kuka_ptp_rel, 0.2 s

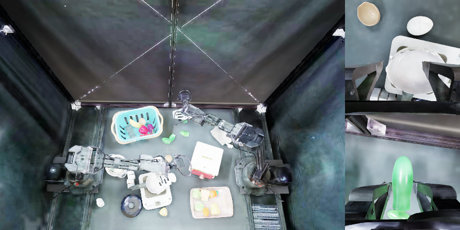R joints -37 26 -6 -13 58 51, 336 -84 69, 28 3 -96, 14 -99 1, 31. L joints -1 17 3 3 70 -28, -5 49 99, 5 0 -100, -91 -41 -5, 61. Camera -187 28 1252, 41 -3 -91, 0 -100 4

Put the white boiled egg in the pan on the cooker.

R: GRIP(16.9)
L: PTP_REL {A1 -0.02, A2 0.02, A3 0.11, A4 -0.01, A5 -0.05, A6 -0.30}
L: GRIP(62.0)
